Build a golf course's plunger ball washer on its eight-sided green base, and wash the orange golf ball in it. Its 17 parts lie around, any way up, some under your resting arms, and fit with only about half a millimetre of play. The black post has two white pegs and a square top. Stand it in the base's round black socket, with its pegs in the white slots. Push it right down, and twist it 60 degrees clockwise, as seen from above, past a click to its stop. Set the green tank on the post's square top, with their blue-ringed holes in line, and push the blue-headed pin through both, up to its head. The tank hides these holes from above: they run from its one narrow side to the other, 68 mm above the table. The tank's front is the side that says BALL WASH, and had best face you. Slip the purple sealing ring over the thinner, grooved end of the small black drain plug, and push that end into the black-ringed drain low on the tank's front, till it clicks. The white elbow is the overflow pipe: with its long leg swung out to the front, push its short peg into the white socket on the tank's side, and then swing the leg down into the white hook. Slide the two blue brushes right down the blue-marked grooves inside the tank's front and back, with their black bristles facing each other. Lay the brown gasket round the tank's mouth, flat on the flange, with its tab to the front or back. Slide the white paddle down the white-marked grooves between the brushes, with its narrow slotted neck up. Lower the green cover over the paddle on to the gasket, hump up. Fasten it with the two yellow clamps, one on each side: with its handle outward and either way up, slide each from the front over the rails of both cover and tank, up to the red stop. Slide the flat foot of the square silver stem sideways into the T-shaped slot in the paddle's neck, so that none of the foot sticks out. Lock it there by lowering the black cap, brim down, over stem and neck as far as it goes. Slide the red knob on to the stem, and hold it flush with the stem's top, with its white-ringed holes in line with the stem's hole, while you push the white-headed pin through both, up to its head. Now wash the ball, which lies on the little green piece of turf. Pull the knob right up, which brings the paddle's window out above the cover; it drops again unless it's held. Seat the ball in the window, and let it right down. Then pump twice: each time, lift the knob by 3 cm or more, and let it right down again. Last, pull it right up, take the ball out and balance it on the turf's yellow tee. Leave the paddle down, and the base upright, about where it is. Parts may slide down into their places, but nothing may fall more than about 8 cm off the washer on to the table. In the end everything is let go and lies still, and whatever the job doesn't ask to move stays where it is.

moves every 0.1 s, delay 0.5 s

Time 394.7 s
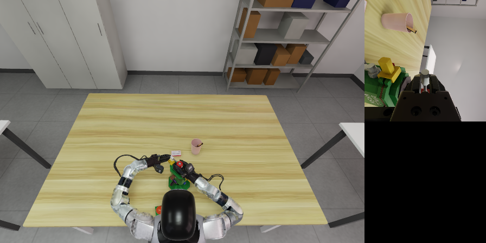C550 R498718362430501571429499430033e567726303 L488719371587524543517403518012e432715311

hold
hold
L500499500
L499498500
L500499498
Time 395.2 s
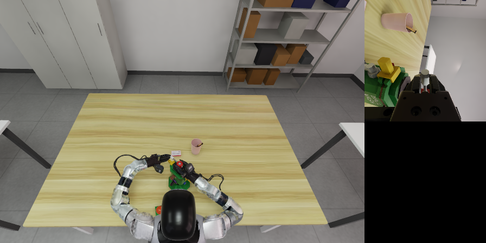C550 R498718362430501571429499430033e567726304 L488719371587524543517403518012e432715311

L502499497
L503499496
L503499496
L503500497
L503500497
L503500497
